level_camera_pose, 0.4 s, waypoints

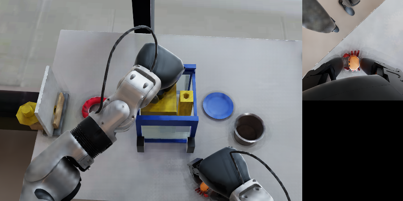R 112 759 218, -16 99 -3, -69 -9 72, 28, tips -15 67 128, -17 102 122, -50 42 51. L 13 636 373, -12 98 12, 72 0 69, 20, tips -6 62 120, -3 92 122, 41 35 57. Camera 773, -1 87 49, 100 1 0
R528690304484599497431491572028t500500500i500500500m500500500 L503659343488598512572500569020t500500500i500500500m500500500

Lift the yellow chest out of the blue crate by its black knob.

R528683304483598496432491573035i500499500 L503660343487598512572501569000
